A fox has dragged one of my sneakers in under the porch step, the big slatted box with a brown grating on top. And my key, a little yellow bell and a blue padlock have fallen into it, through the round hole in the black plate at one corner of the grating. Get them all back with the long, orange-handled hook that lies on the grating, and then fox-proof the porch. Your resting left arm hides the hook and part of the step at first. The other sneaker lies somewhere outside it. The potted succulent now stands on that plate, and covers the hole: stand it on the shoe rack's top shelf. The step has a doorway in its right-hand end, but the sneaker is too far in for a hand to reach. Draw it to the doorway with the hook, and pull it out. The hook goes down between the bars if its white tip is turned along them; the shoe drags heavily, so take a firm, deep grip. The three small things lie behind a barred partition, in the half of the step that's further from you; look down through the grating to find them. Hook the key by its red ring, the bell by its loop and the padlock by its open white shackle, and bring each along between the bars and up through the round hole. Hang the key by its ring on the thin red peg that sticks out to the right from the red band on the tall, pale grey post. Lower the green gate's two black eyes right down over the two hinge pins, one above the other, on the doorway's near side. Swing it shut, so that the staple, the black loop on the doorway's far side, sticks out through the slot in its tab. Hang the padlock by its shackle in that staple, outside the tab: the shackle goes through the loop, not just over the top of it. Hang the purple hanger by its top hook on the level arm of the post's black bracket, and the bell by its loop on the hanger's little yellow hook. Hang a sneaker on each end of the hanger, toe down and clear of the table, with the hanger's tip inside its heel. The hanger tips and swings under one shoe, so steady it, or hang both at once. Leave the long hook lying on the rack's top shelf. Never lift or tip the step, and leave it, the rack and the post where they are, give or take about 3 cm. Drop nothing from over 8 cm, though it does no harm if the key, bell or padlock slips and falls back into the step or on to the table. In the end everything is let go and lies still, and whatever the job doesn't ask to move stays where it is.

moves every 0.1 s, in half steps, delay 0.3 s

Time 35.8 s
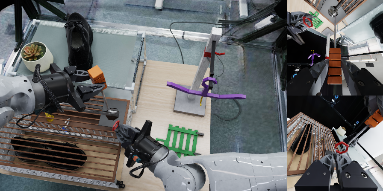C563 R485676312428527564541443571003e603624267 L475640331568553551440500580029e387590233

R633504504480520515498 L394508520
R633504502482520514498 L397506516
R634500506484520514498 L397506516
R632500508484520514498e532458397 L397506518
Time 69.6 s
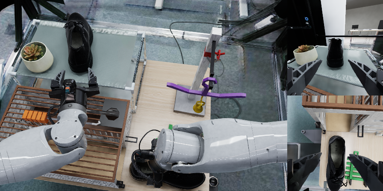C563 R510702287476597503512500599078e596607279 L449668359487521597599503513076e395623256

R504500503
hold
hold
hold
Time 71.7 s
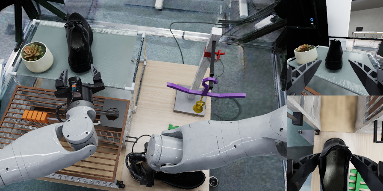C563 R504721290475597503512500599078e582611285 L450667360481519596598500519077e399630257

R502502498498500500489
R502502498500500500494
R500502498500500500494
R500502498500500500494
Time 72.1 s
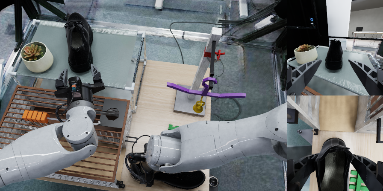C563 R504722290476597503512500599075e581611285 L450667360481519596598500519077e399630257

R502502498500500500504
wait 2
R506488497498502498500 L498504516
R511472495499502496500 L494508529
R519440496499500494500 L489508549
R520414503503500494500 L488508561
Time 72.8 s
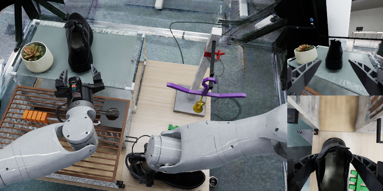C563 R504722290476597503512500599075e582611285 L449668361481520596598500519077e399630257

R524402503503500494500 L485506565
R524402501503500494500e518412498 L486506563
R524400503503500494500e513404496 L487504551
R527400506503498490500 L490504541
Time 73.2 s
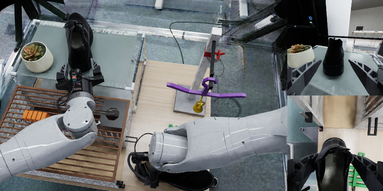C563 R509711287482598501513502599075e586604284 L448670370481520596598500519077e402632260

R540404505504492488500 L495500524502500500460e512514504
R545406508506482489500 L499498510502500500460e506510497
R562420516510468485500e503382466 L498496502502500500460
R574434522513456482500e485370460 L500496502500500500460
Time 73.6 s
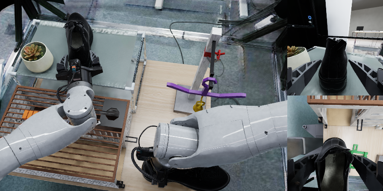C563 R516693285488599499512502599075e589587282 L446672379481520596598500519074e405634263

R585450526513450478500 L500496502500500500460
R583458525511450477500 L500496502
R584464523511450479500
R584464523511450479500
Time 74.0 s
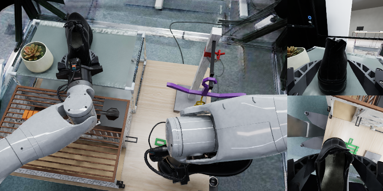C563 R528680287498600502487498599075e590568276 L446672380481520596598500519072e405635263

R586464524513450480500e494432443
R587466526515450480500
R593468527517452480500
R597470529519452480500
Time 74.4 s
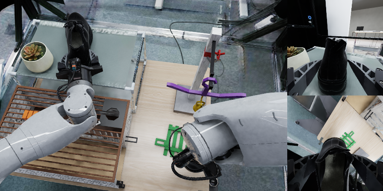C563 R545674291510599510451496587075e588552267 L446672380481520596598500519072e405635263

R600472534520454483500
R602472534522456485500e532474424
R606476534524458487500e536482424
R604480534526460489500
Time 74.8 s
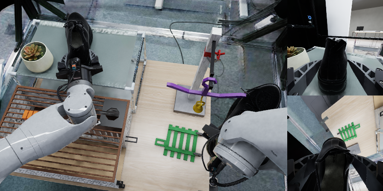C563 R563668297516595527421496562075e589543254 L446672380481520596598500519072e405635263

R608480535526460489500
R608482535525462491500
R610480537525466491500
R606482536526466489500
